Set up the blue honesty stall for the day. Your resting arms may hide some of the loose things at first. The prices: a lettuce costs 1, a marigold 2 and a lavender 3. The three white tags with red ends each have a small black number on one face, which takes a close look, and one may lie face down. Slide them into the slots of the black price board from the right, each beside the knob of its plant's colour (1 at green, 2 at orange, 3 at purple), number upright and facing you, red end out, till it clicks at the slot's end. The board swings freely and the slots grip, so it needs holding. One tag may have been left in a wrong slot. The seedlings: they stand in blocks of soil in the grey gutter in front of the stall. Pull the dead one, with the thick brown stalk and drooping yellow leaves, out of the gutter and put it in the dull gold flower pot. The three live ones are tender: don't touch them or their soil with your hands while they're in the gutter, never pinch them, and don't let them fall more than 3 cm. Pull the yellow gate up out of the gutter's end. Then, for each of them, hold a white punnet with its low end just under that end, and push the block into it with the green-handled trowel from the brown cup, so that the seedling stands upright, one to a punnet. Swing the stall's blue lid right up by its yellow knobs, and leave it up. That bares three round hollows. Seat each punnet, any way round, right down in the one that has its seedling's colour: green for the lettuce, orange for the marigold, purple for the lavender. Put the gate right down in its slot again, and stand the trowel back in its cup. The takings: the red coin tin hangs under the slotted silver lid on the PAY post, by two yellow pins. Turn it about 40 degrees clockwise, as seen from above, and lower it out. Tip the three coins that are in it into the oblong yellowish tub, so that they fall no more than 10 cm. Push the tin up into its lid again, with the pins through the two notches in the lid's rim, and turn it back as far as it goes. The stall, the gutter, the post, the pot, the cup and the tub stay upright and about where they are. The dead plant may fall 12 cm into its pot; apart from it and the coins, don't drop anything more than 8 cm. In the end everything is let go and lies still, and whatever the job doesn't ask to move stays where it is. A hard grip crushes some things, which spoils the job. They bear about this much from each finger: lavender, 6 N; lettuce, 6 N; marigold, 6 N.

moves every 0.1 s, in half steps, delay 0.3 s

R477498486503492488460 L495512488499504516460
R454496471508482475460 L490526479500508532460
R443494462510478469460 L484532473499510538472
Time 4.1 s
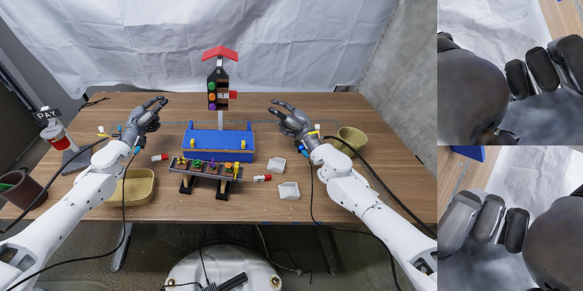C547 R545612395405500530472463411095e590592258 L452609399589485544467545583094e412589258

R443496460509478467479 L486534471499510538492
R441492462510478469491 L488532471499510538500
R441496462510476469500 L490534471499510538500
R441494462510476469500 L490534471499510538500
R443490464510478469500 L488534471499510538500
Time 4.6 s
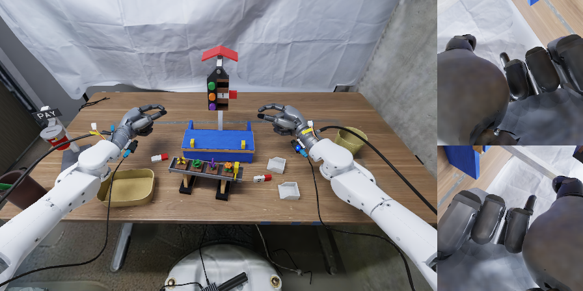C547 R532611387404523514480476405029e595589257 L448616393592513537461534585042e404584256

R441490462509478467500 L488534469499510538500
R441490462509476467500 L490534469499510538500
R441488462512476469500 L490534469499510538500
R441488464512478469500 L490532471499510536500
R439490463510478469500 L490532471499510536500
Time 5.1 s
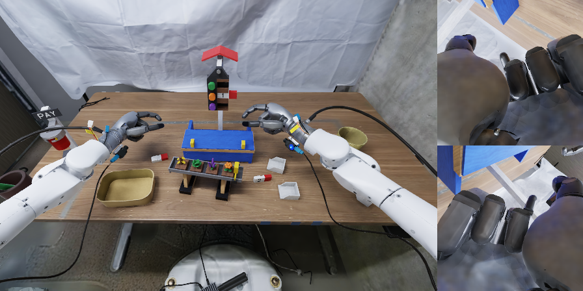C547 R518610377413549499495488401029e601585259 L445624386585544529459520589042e396578253

R439488463510476469500 L490532471499510538500
R439488465510476469500 L492534469499510538500
R441488464512478469500 L492532469499510538500
R439486465512478469500 L492536469499510538500
R439486463510476469500 L492538469499510538500
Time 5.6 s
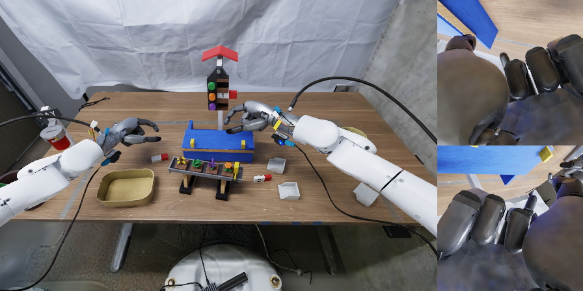C547 R503609368431571488512495401029e604580264 L441632380567570523461507592042e390571251

R441486466510478473500 L494554474500508528500
R443486468510480475500 L498568478500508520500
R458490475507484481500 L499562484497504514500
R454488473508482479500 L500530494498502506500
R448490472510480473500 L500506502
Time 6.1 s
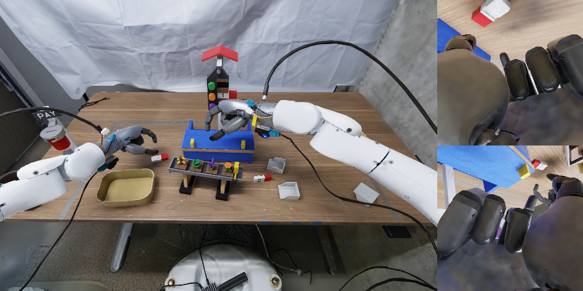C547 R490608359455588484529498404029e601577273 L438643373546587519468497595042e388567250

R433484463510478471500
R433484463510478471500
R456488477507484481500
R462492479507486483500
R467500483507488481500
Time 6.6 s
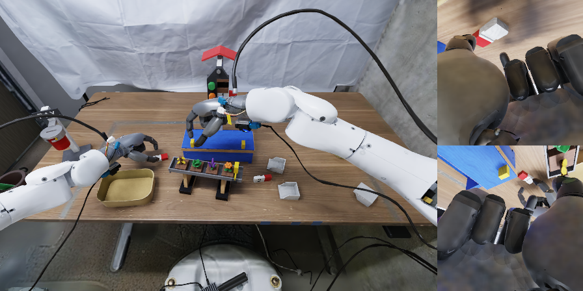C547 R478607352479597485543495410029e595574284 L438647373544588518469496595042e389569251

R460498475507486483500
R475496488505490490500
R488508495502496494500
R494518498502498496500
R496522496
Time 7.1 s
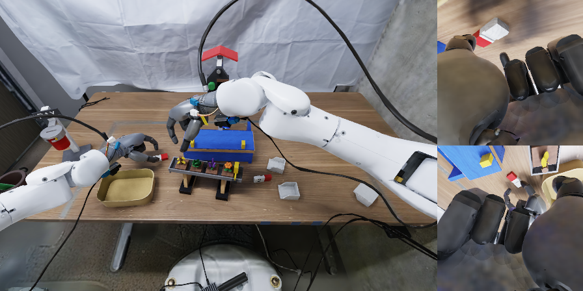C547 R470606347493599488552494415029e588571292 L439647373544588518469496595042e389569251

R496518496500498498500
R496518496
R496518496500498498500
R496518496
R496516496500498498500
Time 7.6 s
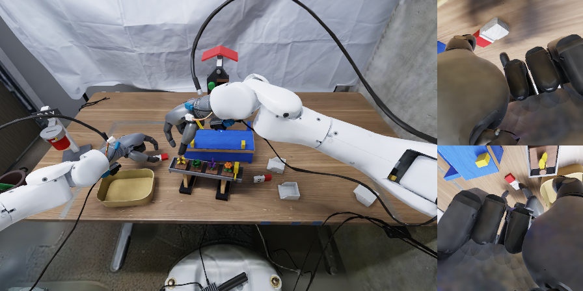C547 R469610347495599489553493415029e586571293 L439647373544588518469496595042e389569251

R498510496
R500504498
hold
hold
R500504500502516502500 L500504500
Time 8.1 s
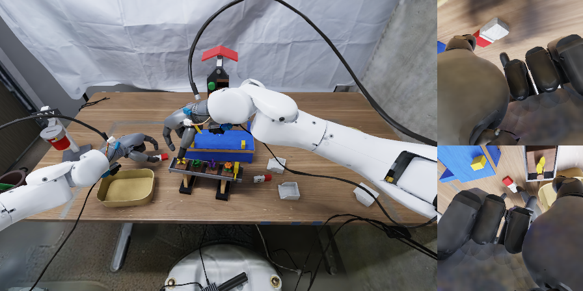C547 R468613346496599489554492416029e585573292 L439647373544588518469496595042e389569251

R500506502502530506500 L500508502
R495508488499534510500 L500512502
R495510486499534512500 L500512502
R495508488501536512500 L500510500
R495510486499536512500 L500510500500498500500
R493510487499534512500 L500508500
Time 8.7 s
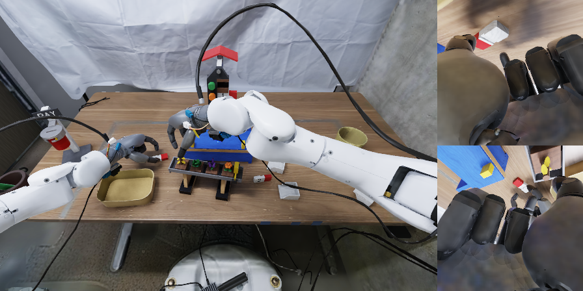C547 R469613348489599493532497405029e583578287 L439649373544588518469496595042e389570251

R495510488499534510500 L500510500
R495510488499534510500 L498510500
R493510487499536512500 L498508500
R493520488499528508500 L500508500
R493528488498518506500 L500508500
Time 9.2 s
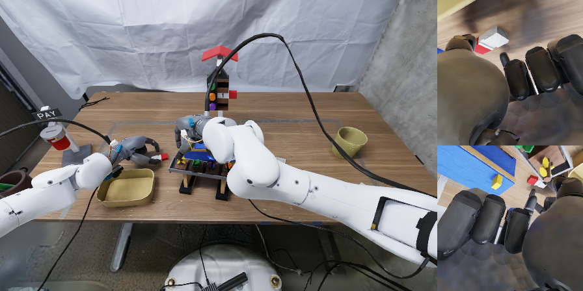C547 R470614348479598500500500400029e576587280 L439651373544588518468496595042e390571252

R498532494498508502500e476532448 L500508500
R500534494e484532445 L500508500
R500528494496502500470 L500504500500500500460
R502514498498502500470 L500502500500500500460
R500500500500500502495 L498502500500500500482
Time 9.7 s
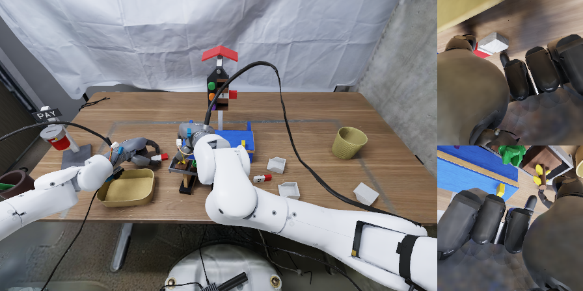C547 R469619347475597504486500401029e568592273 L439653373544588518468496595042e391572252

L498500500500500500482
L500500500498500500482
hold
R500462500 L500464500
R500422500 L500428500
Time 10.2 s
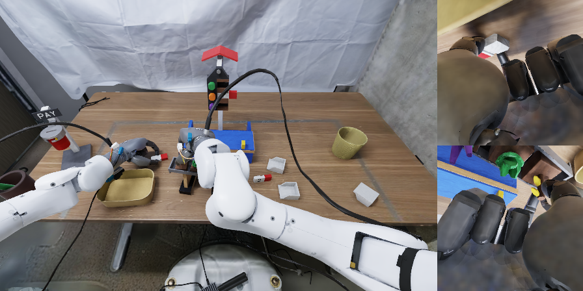C547 R469621347474597503486500401006e567594270 L439653373544588518469496595021e391571252

R502404504 L518400503496502496490
R507410508e488488525 L536398499489502493490
R535440513502504500496e504502498 L550414498485504491490
R555464516500508502496 L552432500483504489490
R569480517500510500496 L552440502483504487490
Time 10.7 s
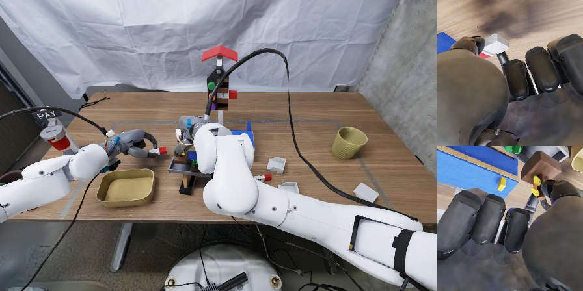C547 R470606347475597503486500401006e568591276 L442639372547588513468503595021e387566252

R545486511 L533456506491502493490
R547488510500506500496e520510476 L535464505491502493490
R559488513500506502496e528512468 L542468499483502491490
R576490518500510502496 L556460500481504487490
R553494512500506500496 L540468503489504491490
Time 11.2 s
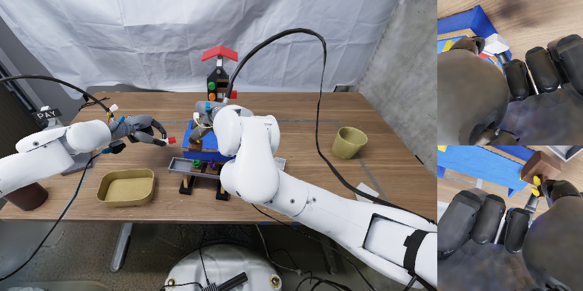C547 R482600350475597505481500402006e573591275 L452628371553585500471518594021e386563255

R553496512500506500496 L538472501489504491490
R563498513500506500496 L544474497483502489490
R576496520500510500496e540500471 L554470498481504489490
R553496514502506500496e524502476 L540474501487504493490
R553500512500506500496 L540476501487502491490
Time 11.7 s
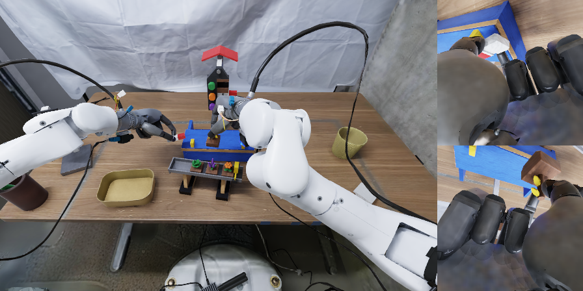C547 R497599353475597506475499403006e580591270 L462621370561578486476535591021e389565261

R563502513500508500496 L544480499483502489490
R578498520502510500496 L554476498481504487490
R555500512500506500496 L536480501487502493490
R555500512500506500496 L534484501487502493490
R563500513500506500496 L544488497483502489490
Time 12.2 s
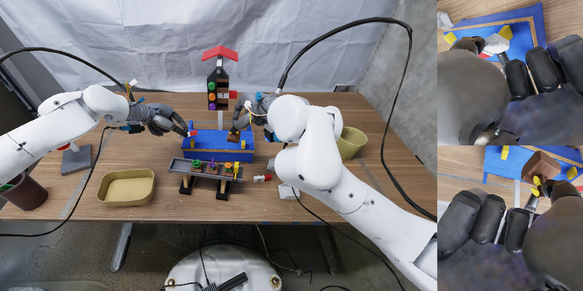C547 R513599357475596508469499405006e589590265 L474616369566570473482550585021e393567269

R578502518502510498496 L554486496481504487490
R555500514502508498496 L536488499487502491490
R553502512500506500496 L536498501487502491490
R563502513500506500496 L542510499481502489490
R580502520502510500496 L554514494479504488490
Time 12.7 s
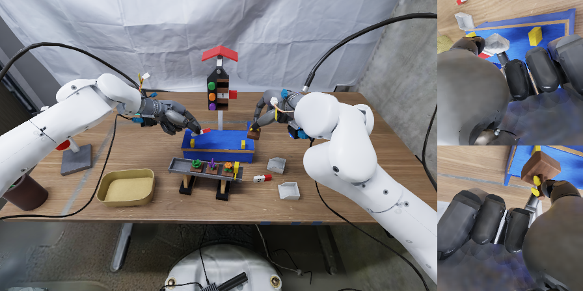C547 R527599361476597509463500407006e597588259 L484613368571561464488561578021e399569277

R555504512502508500496 L536508497485502493490
R557506512500508500496 L516502501494500498490
R563508513498506500496
R580504520500510498496
R557504514502508498496
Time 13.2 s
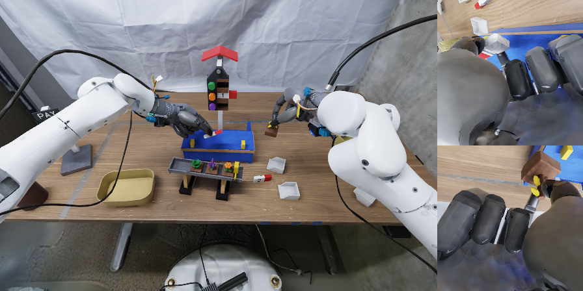C547 R540600363475596511458499409006e602586253 L492615367574551456493571570021e404570282

R555506512500506500496
R563508513500506500496
R582506520500510500496
R557506512500508500496
R557506512500508500496
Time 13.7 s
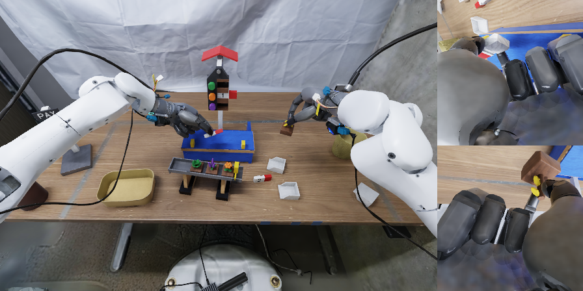C547 R555601367476596512453500412006e605585248 L492615368574551456493571570021e404570282

R563506513500508500496
R580508518500510500496
R555506512500506498496
R555508512500506498496
R561508515502506500496
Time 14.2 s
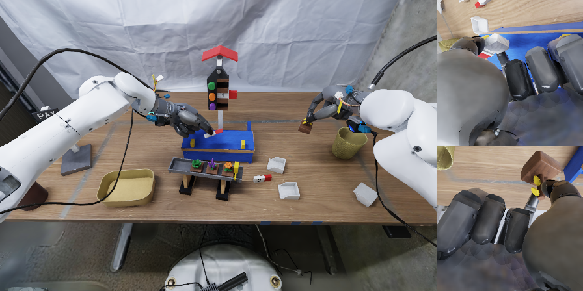C547 R571602371476596514447499415006e607583245 L492615368574551456493571570021e404570282

R580510518500510500496
R555508512500508500496
R553508512500508500496
R559512513500506500496
R575514516500510500496e512488497
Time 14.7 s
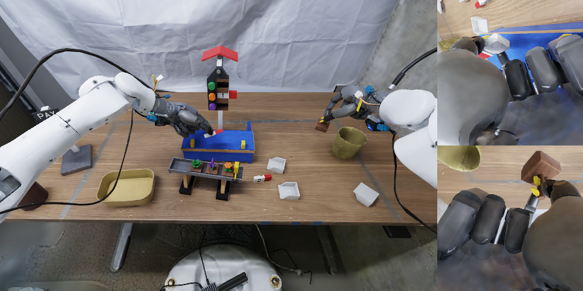C547 R585604374478596515442500418006e608582243 L492615368574551456493571570021e404570282

R555510512500506500496
R555512512500506500496
R561518513500508500496
R575520516500510500496
R551512514
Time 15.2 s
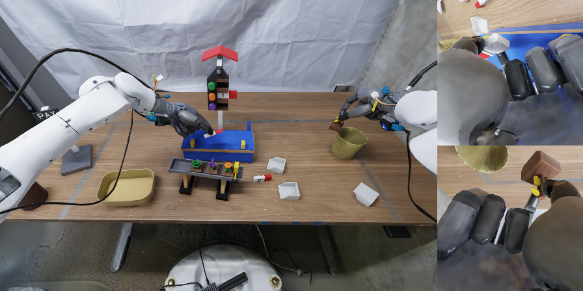C547 R598607377478596516438500421006e610581243 L492615368574551456493571570021e404570282

R549516514502506500496
R555524516502506500496
R563530515500508502496
R547520512500506502496
R525524508
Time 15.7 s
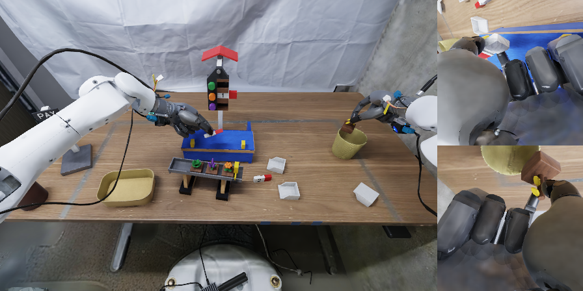C547 R613613380480596518434500425006e610580244 L492615368574551456493571570021e404570282

R508530505
R502536502
R500532502
R502526502
R502520502
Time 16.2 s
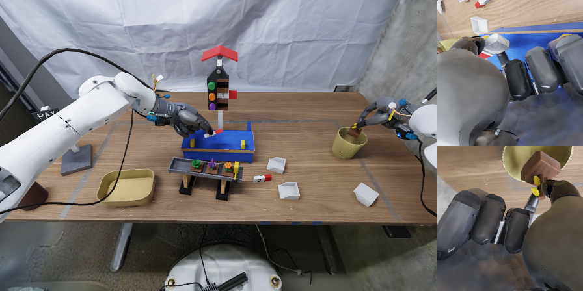C547 R619620382480596518432499427006e610581245 L492615368574551456493571570021e404570282

R500514502
R500514502
R500514502
R500514502
R500508502
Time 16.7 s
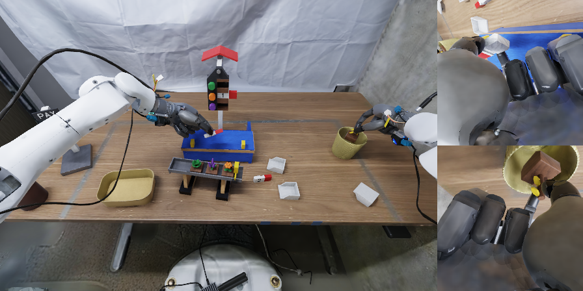C547 R620625382480596518432499427006e609582245 L492615368574551456493571570021e404570282

R498502502
R498498504
R498498504
R498498504
hold
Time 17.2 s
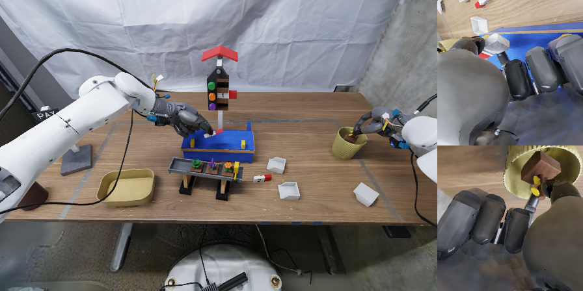C547 R620627382479596518432499427006e608582245 L492615368574551456493571570021e404570282

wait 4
R500500500500502500526
R500500500500502500526
R500500500500500500519
hold
hold
hold
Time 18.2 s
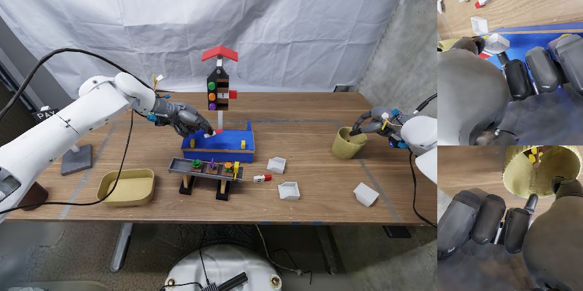C547 R620627382479596518432499427027e608582245 L492615368574551456493571570021e404570282

hold
R500472498
R496446498
R476442496506494498500
R455460491510488497500
R435482485512482499500
R426492482512480499500
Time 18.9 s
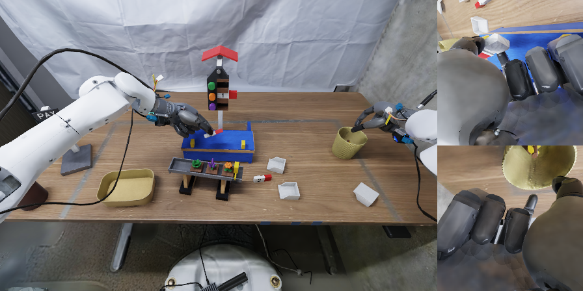C547 R619619382480596520432501426028e609582244 L492615368574551456493571570021e404570282

R424496480512480499500
R449500484506488500500
R451498486506488500500
R439494485510484499500
R422494482514480499500
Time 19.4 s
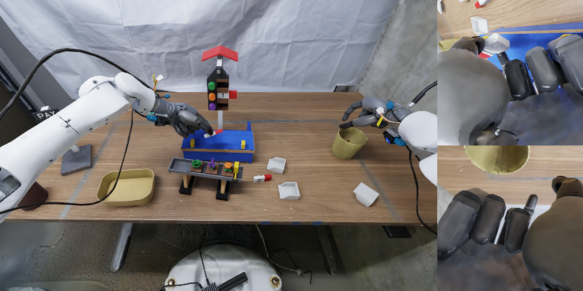C547 R603615379478594526444509418028e608583237 L492615368574551456493571570021e404570282

R447500484508488499500
R447502484506488500500
R437496485510484499500
R422494482512480499500
R447500486506486500500
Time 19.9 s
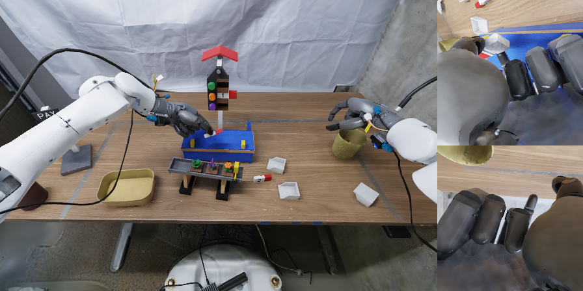C547 R590612377476592532453518413028e607584233 L492615368574551456493571570021e404570282

R447500486508486499500
R437496485512484499500
R422496480512480499500
R445500484506486500500e506496496
R447498486506486500500e506494498
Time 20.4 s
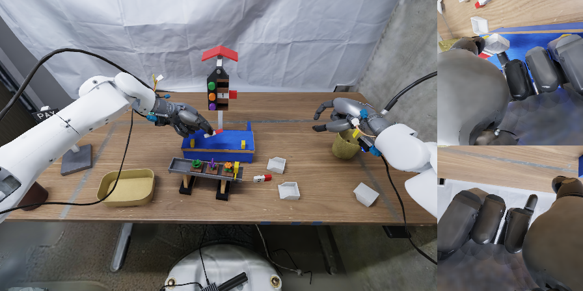C547 R575610374472588537466527410028e606585230 L492615368574551456493571570021e404570282

R437496485510484497500
R422494482512480497500
R445498486508486499500
R449496488508486499500
R437490487512484499500
